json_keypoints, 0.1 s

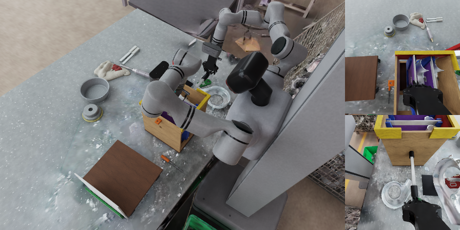R 315 -266 142, 1 26 -97, 100 -4 0, 5. L 331 83 235, 22 -1 -98, -5 -100 0, 4. Camera -27 595 1090, 31 -46 -83, -83 -56 0
{"right": {"points": [314.1, -297.8, 257.9, 302.2, -266.0, 142.1, 327.3, -267.0, 142.0]}, "left": {"points": [304.5, 85.0, 351.7, 330.4, 71.4, 234.7, 331.6, 95.4, 234.6]}}

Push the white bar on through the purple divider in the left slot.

{"right": {"points": [314.1, -297.7, 257.9, 302.2, -266.0, 142.1, 327.4, -267.0, 142.0]}, "left": {"points": [304.7, 85.1, 344.1, 330.4, 73.6, 227.0, 331.4, 93.6, 226.9]}}
